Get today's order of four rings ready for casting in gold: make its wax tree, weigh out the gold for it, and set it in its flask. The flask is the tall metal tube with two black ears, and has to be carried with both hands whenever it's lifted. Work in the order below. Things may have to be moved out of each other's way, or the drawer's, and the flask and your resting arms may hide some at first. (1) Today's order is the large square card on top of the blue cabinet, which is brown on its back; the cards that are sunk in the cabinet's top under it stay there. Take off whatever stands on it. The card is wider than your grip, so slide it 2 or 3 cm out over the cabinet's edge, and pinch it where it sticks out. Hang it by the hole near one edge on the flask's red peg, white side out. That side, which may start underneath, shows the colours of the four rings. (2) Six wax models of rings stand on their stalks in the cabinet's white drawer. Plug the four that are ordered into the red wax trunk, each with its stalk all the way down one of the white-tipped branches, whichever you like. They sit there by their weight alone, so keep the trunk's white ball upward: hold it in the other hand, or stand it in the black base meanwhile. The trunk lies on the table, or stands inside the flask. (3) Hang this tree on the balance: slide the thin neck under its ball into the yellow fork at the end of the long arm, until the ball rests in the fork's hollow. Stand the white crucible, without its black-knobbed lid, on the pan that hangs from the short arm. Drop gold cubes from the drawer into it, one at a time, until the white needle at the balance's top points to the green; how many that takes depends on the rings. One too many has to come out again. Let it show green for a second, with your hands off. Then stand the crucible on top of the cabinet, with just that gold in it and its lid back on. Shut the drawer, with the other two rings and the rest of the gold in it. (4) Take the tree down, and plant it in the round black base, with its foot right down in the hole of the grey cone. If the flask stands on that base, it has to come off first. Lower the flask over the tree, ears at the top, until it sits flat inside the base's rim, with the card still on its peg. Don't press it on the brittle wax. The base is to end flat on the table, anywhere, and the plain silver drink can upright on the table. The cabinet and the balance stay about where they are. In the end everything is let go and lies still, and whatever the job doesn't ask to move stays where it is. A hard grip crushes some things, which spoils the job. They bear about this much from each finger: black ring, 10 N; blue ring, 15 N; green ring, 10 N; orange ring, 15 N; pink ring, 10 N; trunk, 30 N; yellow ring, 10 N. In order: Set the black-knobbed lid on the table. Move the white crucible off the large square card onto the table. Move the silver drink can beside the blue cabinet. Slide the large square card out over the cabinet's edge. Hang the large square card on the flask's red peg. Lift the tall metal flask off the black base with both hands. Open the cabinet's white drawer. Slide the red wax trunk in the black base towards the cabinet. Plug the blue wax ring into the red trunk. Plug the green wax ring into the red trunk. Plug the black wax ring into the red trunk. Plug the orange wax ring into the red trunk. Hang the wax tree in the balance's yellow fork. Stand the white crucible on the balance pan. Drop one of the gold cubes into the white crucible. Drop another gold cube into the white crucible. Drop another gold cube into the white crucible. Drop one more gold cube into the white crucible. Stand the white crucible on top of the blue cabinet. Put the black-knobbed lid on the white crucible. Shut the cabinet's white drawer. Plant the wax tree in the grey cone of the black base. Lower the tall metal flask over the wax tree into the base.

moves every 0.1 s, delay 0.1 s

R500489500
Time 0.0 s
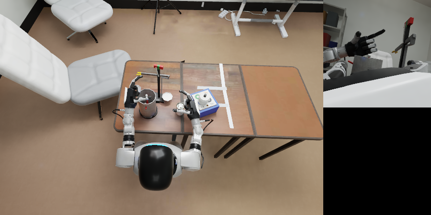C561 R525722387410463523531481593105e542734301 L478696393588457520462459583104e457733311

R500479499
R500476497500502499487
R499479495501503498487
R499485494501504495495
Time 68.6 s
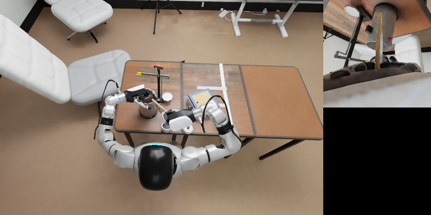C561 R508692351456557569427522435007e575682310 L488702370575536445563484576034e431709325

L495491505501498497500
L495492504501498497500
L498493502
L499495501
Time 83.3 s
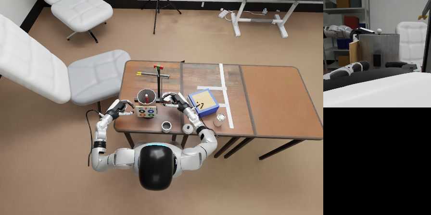C561 R504732393400492495495500600028e560714322 L457733378593535503497499600018e426719297

L493485497508501503500
L492484498508501504500
L492483499509501504500
L491483502508501505514
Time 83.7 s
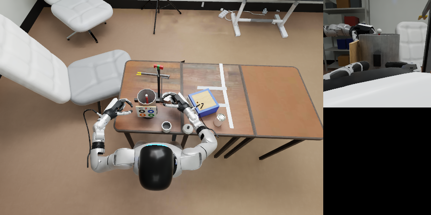C561 R504732393400492495495500600028e560714322 L456728377592538505499490599018e425718296

L490483504508501505514
L490485510505500504508
L492488514503499503500
L496496520497499501500
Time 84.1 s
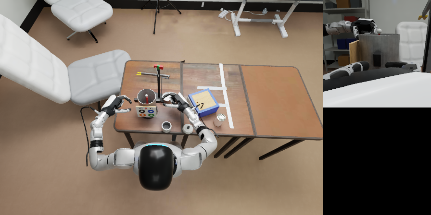C561 R504732393400492495495500600028e560714322 L454723380591542507502481598029e425717299

L499504522492499499500
L499506516493499499500
L499512512491498499500
L501510512491498499500
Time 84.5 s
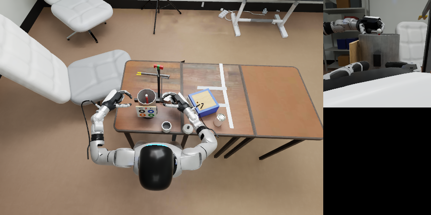C561 R504732393400492495495500600028e560714322 L455722386590543505501485599029e425715306

L502507514492498498500
L501508511493498498500
L500508507494498499500
L500506506495499499500
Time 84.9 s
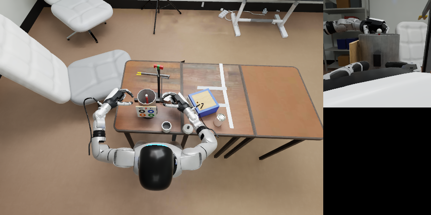C561 R504732393400492495495500600028e560714322 L456725390591542503500493600029e426715310

L501504506495499499500
L501504507495499499500
L501505507495498499500
L500504506496499499500
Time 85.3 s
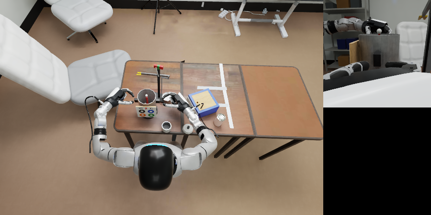C561 R504732393400492495495500600028e560714322 L457726393591542502499498600029e426714313

L500502503497499499500
L498501502
hold
hold
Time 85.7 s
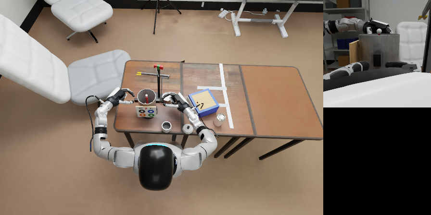C561 R504732393400492495495500600028e560714322 L457727394591542501498501600029e427714314

hold
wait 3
R493499499 L503503501
R487498499 L506507501501500500500
R485499499 L506508501
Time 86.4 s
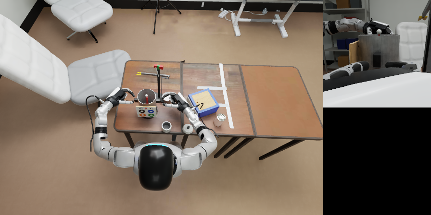C561 R503731393401491496496500600028e560714322 L457728394591541501498501600029e427714314

R487501498 L504508501502500501500
R488502497 L504508500
R490501498500500498500 L504508499
R490501498 L503508499501500501500
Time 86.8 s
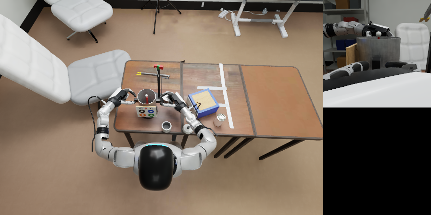C561 R499730393401491496496500600028e559714323 L459729394591541502498499600029e428715314

R490502498 L503508499
R491503497 L505507499
R492503497 L505506500
R494502498 L504505499
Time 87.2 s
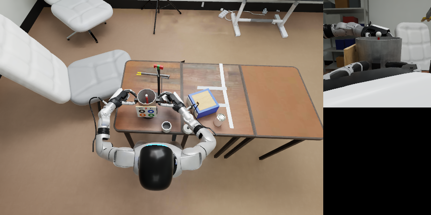C561 R497730393400491496496500600028e559714323 L460731394591541502498498600029e429716314

R497502498 L502504499
R498503498500499499468 L501503499500500500467
R498503498500499499468 L500503499500500500467
R500503499500499499490 L500503499500500501490
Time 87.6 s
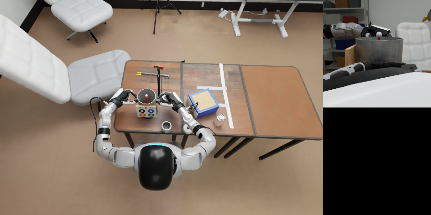C561 R496730393400491496496500600016e558714323 L461731394591542502499498600016e429717314

R499503498500499499489 L500503499500500501490
R499502498500499499489 L500503499499500500490
R499502499 L500502499
R499502498 L500502499
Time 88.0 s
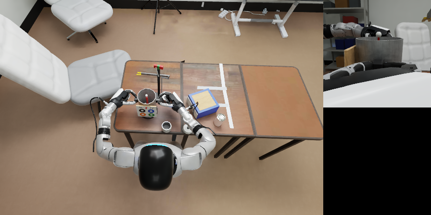C561 R496730393400492496496499600016e558714323 L461731394591542502499497600016e429717314

R499502499 L500502499
R499502499 L500502499
R499502499 L500502499
R499502499 L500502499
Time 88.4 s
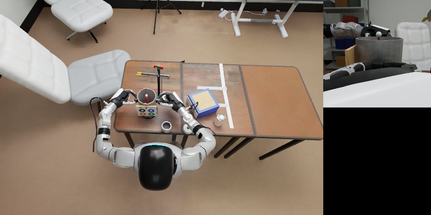C561 R496730393400492496496499600016e558714323 L461731394591542502499497600016e429717314

R499502499 L500502499
L500502499
hold
hold
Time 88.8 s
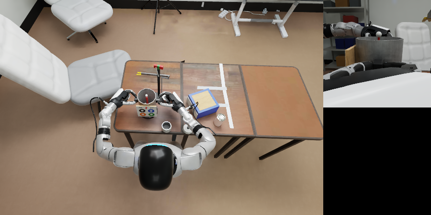C561 R496730393400492496496499600016e558714324 L461731394591542502499497600016e429717314

hold
hold
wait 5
R500496499 L500496500
R500492499 L500492500
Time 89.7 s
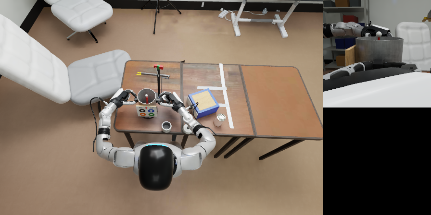C561 R496730393400492496496499600016e558714324 L461731394591542502499497600016e429717314

R500486500 L500486500
R500481500 L500481501
R500469501 L500469503
R499458502502500503490 L500457504504499500490
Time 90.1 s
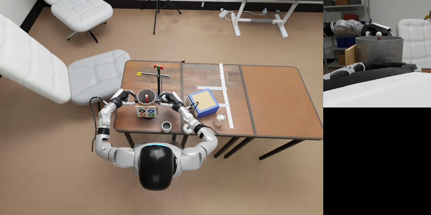C561 R496730392400495495495502600016e560712323 L461731393591542501499502600016e428716314

R500449504503501504490 L499447506506499499490
R500443505505502505490 L499440508508499499490
R501441505505502505490 L500440509509499499490
R501442505505502505490 L499440508508499498490
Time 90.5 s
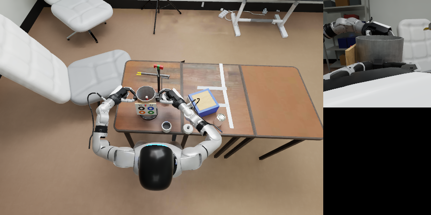C561 R496719392400497495494504600016e564705324 L461721393590543499499505600016e426711316

R500441504505501505490 L499439507508499498490
R499439502504501505490 L499438506508499498490
R501438502504501505490 L499437505508498498490
R499437500504501505490 L500437504508498498490
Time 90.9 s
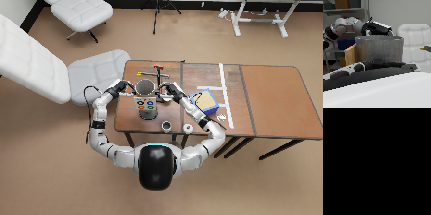C561 R496705393400497495495503600016e566698325 L461707394590543499499505600016e424704319

R501438501504501505490 L498438503507498499490
R501439500504501505490 L499439503507499499490
R501443500503501505490e498484503 L498444503506499499490
R501447499503501504490 L498448502506499498490
